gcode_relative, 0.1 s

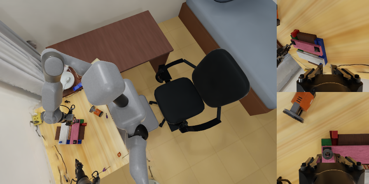R 411 -113 68, -1 0 -100, 41 91 0, 30. L 467 180 132, 31 -68 -67, 50 71 -49, 20. Camera -7 210 1188, -13 -28 -95, -90 43 0

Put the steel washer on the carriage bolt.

T1 G91 G1 X-0.4 Y0.5 Z-2.9 A0.0 B0.0 C0.0 S0.0
T2 G91 G1 X0.0 Y0.0 Z0.0 A0.0 B0.0 C0.0 S19.7
